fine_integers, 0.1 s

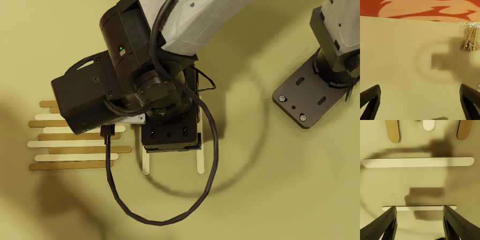R 83 -86 34, -11 -11 -99, 74 -67 -1, 55. L 275 355 309, 48 0 -88, 1 -100 1, 98. Camera -88 74 737, 24 -22 -94, -69 -72 0
8323,-8624,3437,28166,12455,-2274,5541,27529,35523,30890,30423,231,7731,9820

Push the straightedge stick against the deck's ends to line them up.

8598,-8058,2582,27833,12436,-2718,5602,27535,35518,30909,30419,220,7745,9820
